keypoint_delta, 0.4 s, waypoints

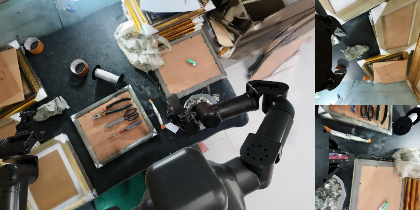R 81 941 114, -23 89 39, 86 0 51, 17. L -552 833 48, -19 82 54, -16 -57 81, 104. Camera 967, 0 99 14, 100 0 0

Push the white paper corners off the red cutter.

R498507496476502482527501512 L500500500499498504501503496
